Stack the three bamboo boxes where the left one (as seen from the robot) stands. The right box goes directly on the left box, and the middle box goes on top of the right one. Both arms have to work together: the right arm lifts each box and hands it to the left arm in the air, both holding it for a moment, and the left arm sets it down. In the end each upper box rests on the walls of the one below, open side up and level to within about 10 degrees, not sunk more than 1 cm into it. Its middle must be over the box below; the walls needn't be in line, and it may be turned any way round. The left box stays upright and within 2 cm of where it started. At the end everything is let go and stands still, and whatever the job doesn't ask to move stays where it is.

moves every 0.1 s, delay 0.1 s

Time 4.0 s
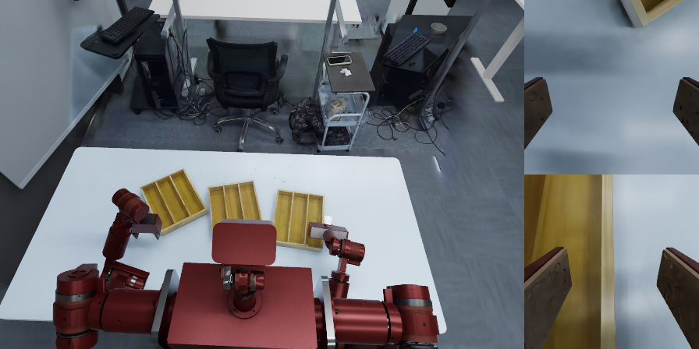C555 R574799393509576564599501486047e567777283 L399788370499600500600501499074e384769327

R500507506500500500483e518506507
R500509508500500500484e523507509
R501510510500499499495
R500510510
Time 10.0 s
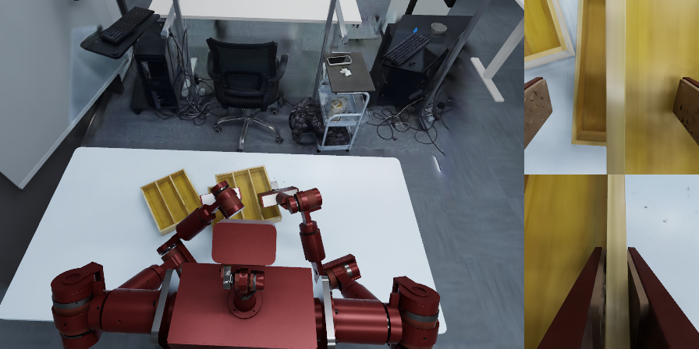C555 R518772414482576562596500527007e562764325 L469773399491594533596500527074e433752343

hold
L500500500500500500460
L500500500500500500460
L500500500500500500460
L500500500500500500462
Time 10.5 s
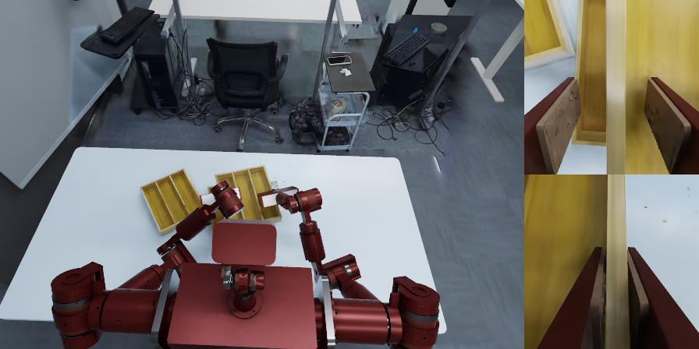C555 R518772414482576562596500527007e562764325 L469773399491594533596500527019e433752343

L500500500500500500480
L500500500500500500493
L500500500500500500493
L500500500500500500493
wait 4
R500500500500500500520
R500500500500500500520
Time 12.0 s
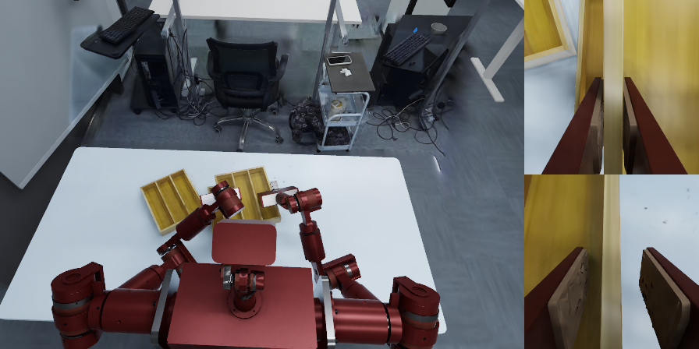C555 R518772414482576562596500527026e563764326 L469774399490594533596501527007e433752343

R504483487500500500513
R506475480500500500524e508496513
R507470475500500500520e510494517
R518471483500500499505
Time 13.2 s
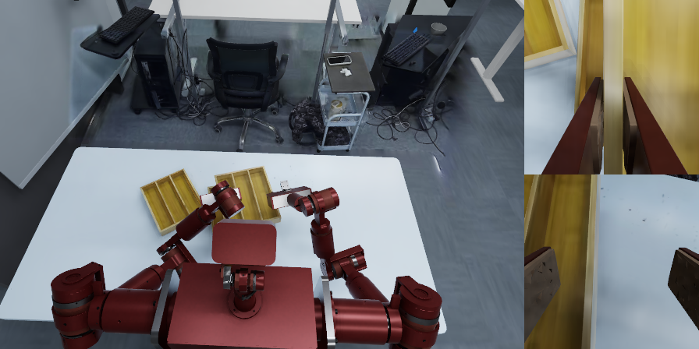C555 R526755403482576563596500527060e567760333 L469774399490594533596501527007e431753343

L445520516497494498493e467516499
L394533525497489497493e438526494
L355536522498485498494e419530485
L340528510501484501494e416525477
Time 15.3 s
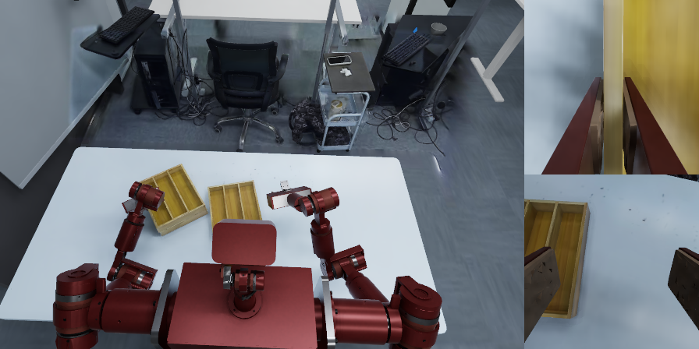C555 R526755403482576562596500527060e567760333 L390796406482594529585500553018e390769329

L500500500500500500507
hold
hold
hold
L502490496500500501514
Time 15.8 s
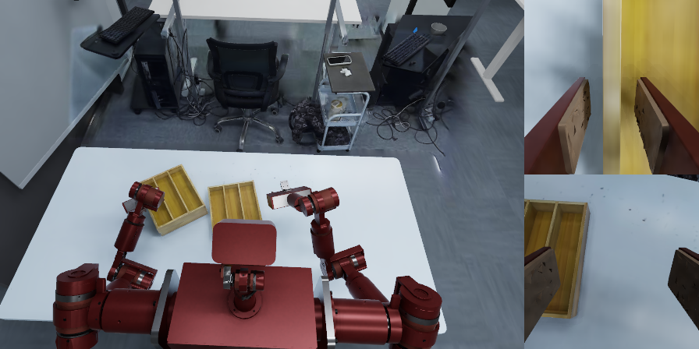C555 R526755403482576562596500527060e567760333 L390796406482594529585500553026e390769329

L504480493500500500514
L506469491500500500524
L508462489500500500520
L520459492500500500505
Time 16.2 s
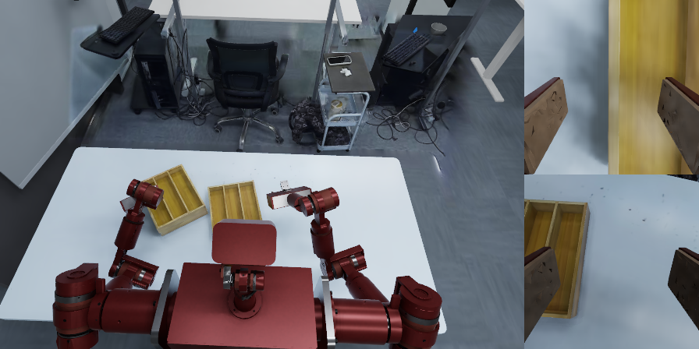C555 R526755403482576562596500527060e567760333 L392784402482594529584500554060e393766334

L532459494
L536458495
L536458495
L521475498
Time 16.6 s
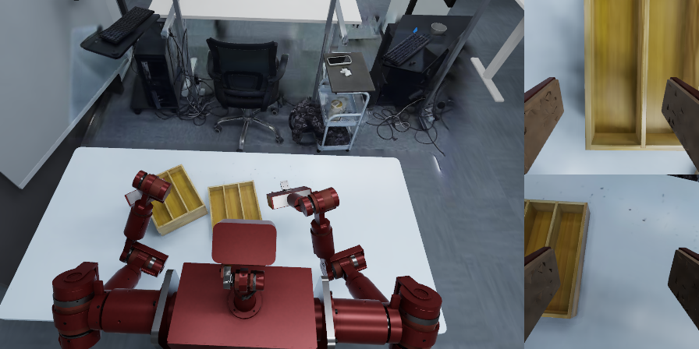C555 R526755403482576562596500527060e567760333 L406767399482594529584500554060e401760343

L506493501
hold
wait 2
R496507502e500503496
R485526508499503501500e498509488
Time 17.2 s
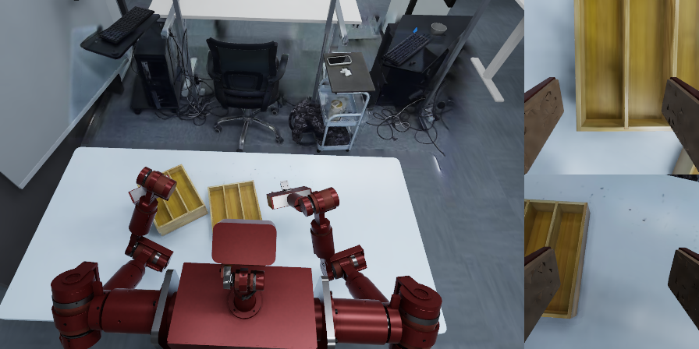C555 R526756404482576563596500527060e567762331 L408765399482594529585500553060e404758346

R472550511499505501500e496514478
R464567508500504499500e494517472
R463572502500503499500e494516470
R468564496e494513474
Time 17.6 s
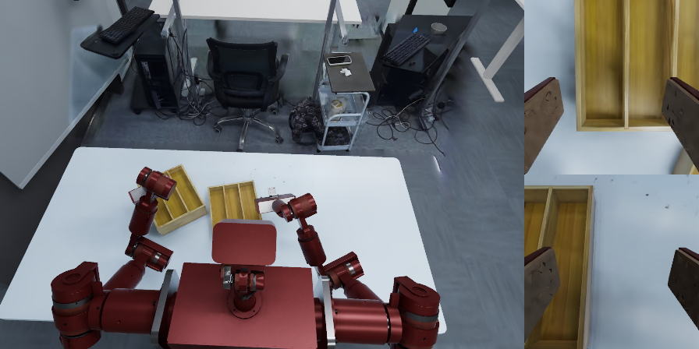C555 R515777408486576563598501521060e566766325 L408765399482594529585500553060e404758346

R479542494e497508483
R491516497e499503493
R498503500
hold
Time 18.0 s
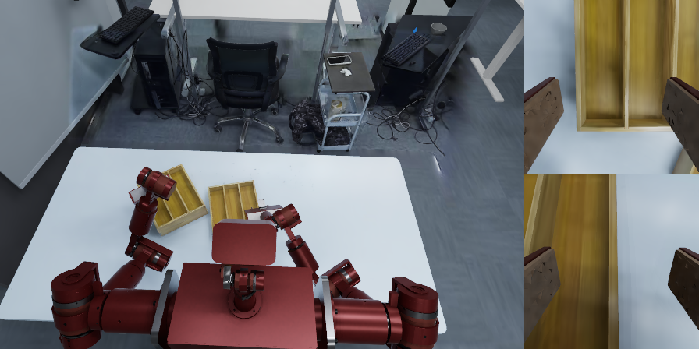C555 R507792406486577563598501520060e564769318 L408765399482594529585500553060e404758346

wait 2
R500504504
R499509507
R498511509
R498510508e510498513
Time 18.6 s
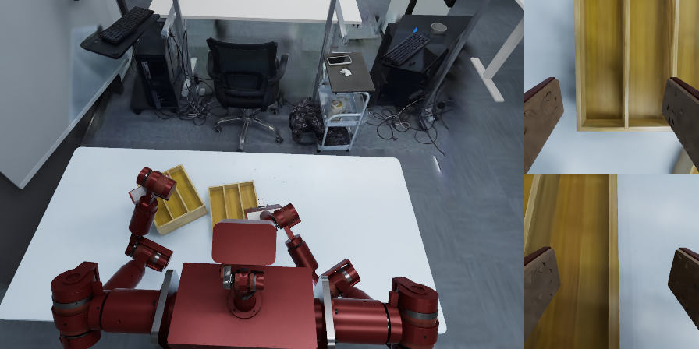C555 R507795408486577563598500521060e564769319 L408765399482594529585500553060e404758346

R499509508501500500486e512498515
R500510510501500499486
R499511510500500500495
R498509509
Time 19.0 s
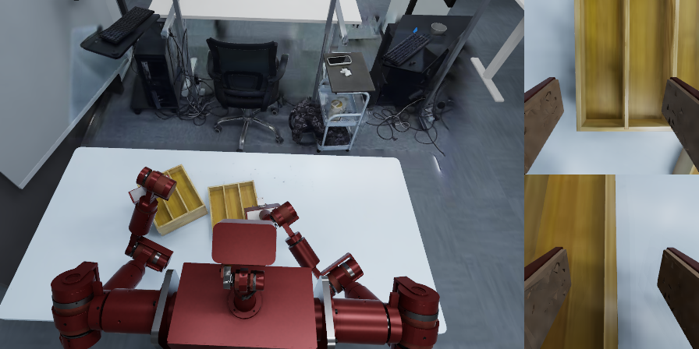C555 R506799413487576563598500520047e568768323 L408765399482594529585500553060e404758346

R499509508500500500483e506496511
R499510508500500500483e507496512
R500510510500500500494
R498509509
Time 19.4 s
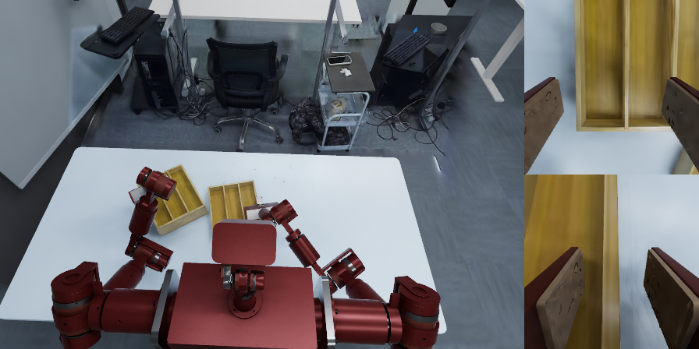C555 R506803416486576563598501520031e569767326 L408765399482594529585500553060e404758346

R499505505500500500469
R500501501500500500469
R500500500500500500494
R500500500500501500494
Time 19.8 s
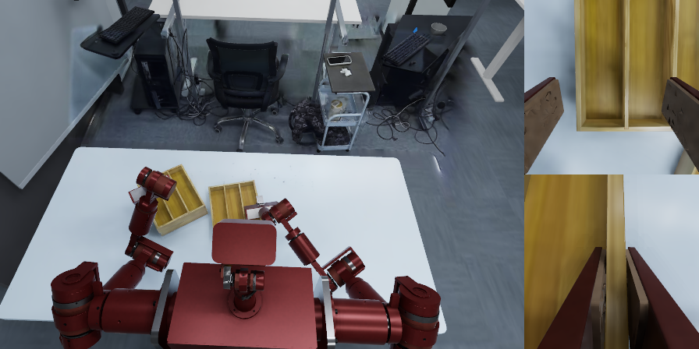C555 R505805417486576563598501521007e569766327 L408765399482594529585500553060e404758346

R499500500500501500494
R502494500
R505488499
R503479506500496500494e509494514
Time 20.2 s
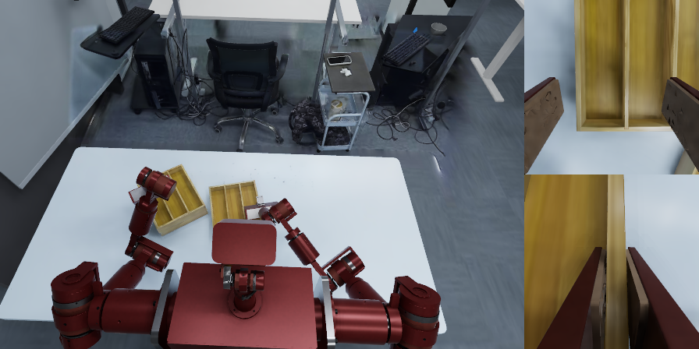C555 R506803417487577563598500520007e570765329 L408765399482594529585500553060e404758346

R500472515501493500494e510488522
R501468520501491500494
R500467520500489500494
R500468519500490501494
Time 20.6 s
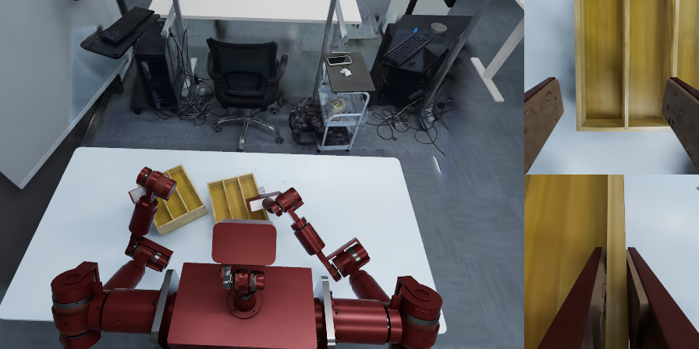C555 R507791423479577561594499534007e573761336 L408765399482594529585500553060e404758346

R500471517500491501494
R500485509500495500494
R500496503
hold
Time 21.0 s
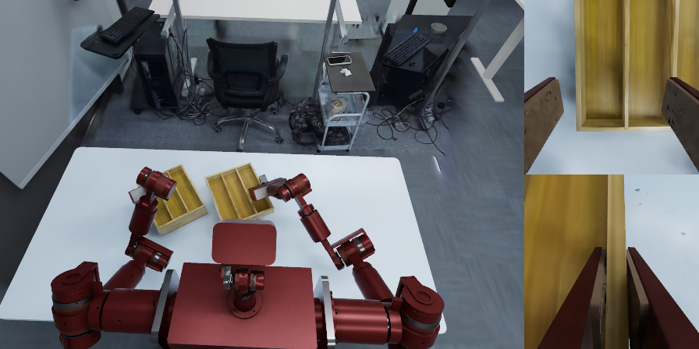C555 R507784428474576559591500541007e575757342 L408765399482594529585500553060e404758346

hold
hold
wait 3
L512501504e506499501
L542506513500503499500e523496503
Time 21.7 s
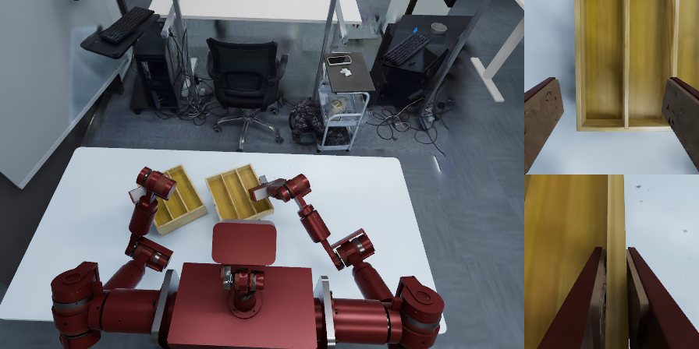C555 R507784428474577559591500541007e575757341 L409765400482594529584500554060e408757346

L576510520499507499500e541491505
L599511519499508500500e553486504
L603510512500508500500e555483501
L589507504501507500500e547485498
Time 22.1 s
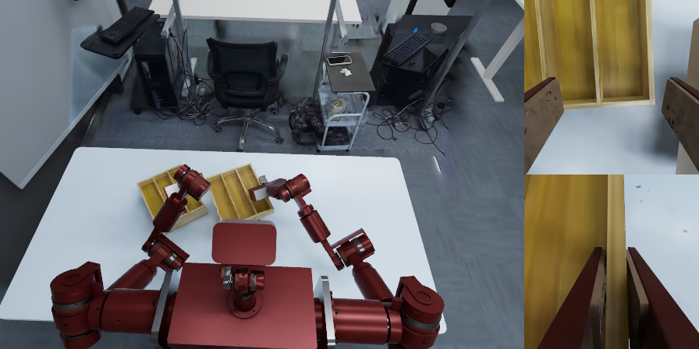C555 R507784428474577559591500541007e575757341 L446770406485594530589500545060e423753347

L557503500501504501500e530489497
L522501500e512495499
L504500500
hold
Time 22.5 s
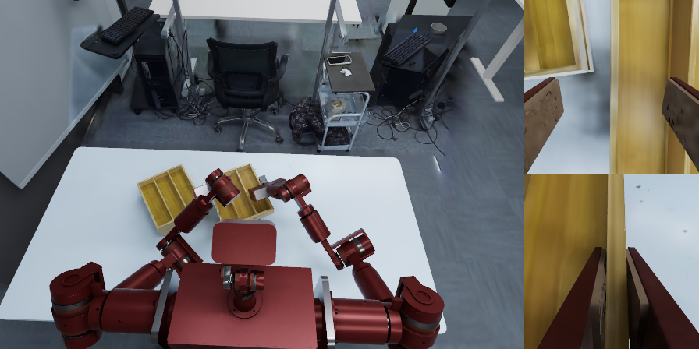C555 R507784428474577559591500541007e575757342 L461771406485594531591500542060e433749346

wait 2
R500487500
R500474500
R499470500
R499473500
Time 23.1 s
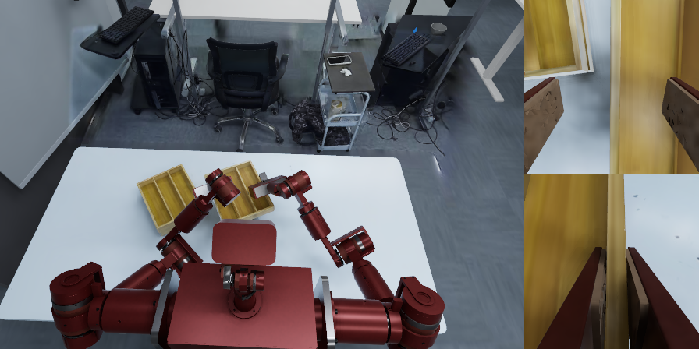C555 R507777428474577559591499541007e574754343 L461771406485594531591500542060e433749346

R500479500e490494500
R500483501e489497498
R499492500
hold
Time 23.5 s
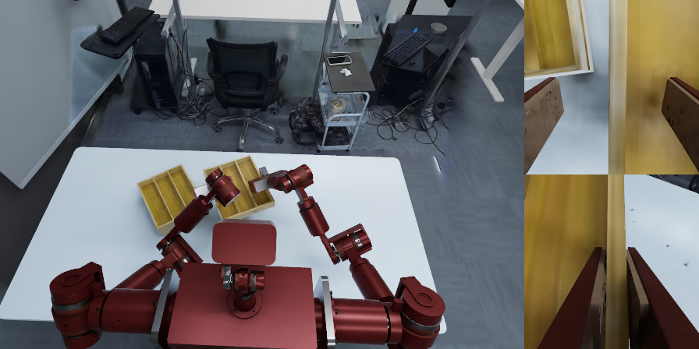C555 R507769428474577559591500541007e571752345 L461771406485594531591500542060e433749346

hold
hold
L500500500500500500460
L500500500500500500460
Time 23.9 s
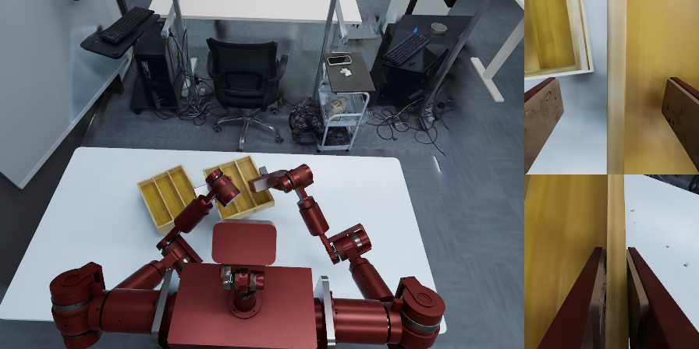C555 R507769428474577559591500541007e571751345 L461771406485594531591500542036e433749346

L500500500500500500464
L500500500500500499476
L500500500500500500494
L500500500500500500494
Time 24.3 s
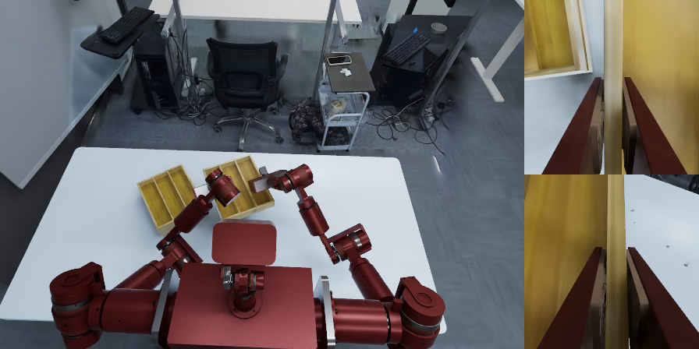C555 R507769428474577559591500541007e571751345 L461770406486594531591500541007e433749346

L500500501500500500493
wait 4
R500500500500500500520
R500499500500500500520
R500500500500500500507
hold
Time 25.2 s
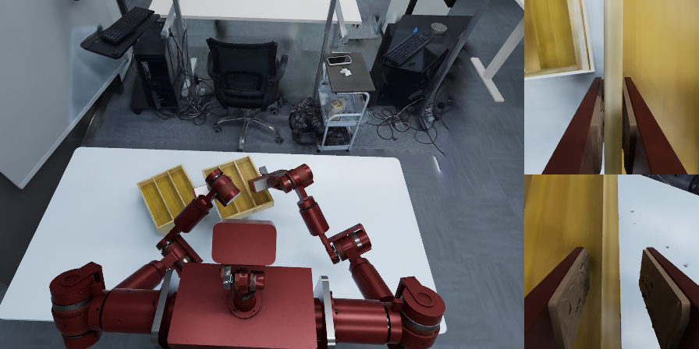C555 R507769428474576559591500541026e571751345 L460771406485594530591501542007e433749346

hold
hold
R503491493500500500513
R506483487500500500513
R509475481500500500524
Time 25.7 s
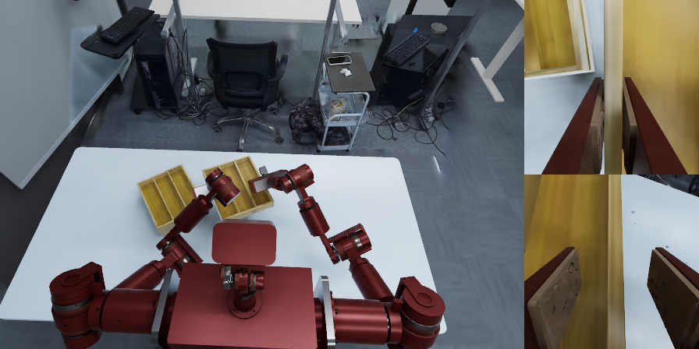C555 R507765425473576559591500542039e571751345 L460771406485594530591501542007e433749346

R512470477500500500520
R520471483500500500505e501500500
R527474490e504500501
R517486496
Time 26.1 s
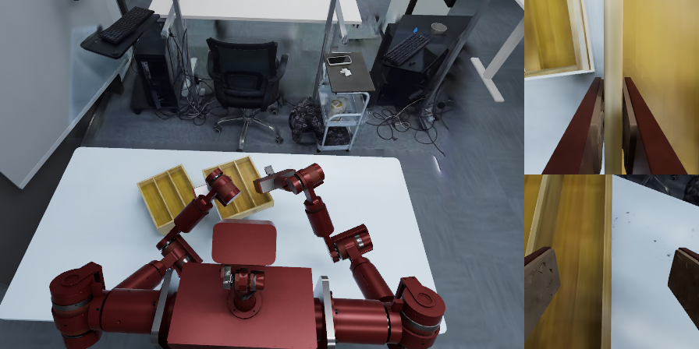C555 R515753418473576559591500542060e572750346 L460771406485594530591501542007e433749346

R505497500
hold
hold
L486504502500499499493e491505500
L448512509498498498493e469515499
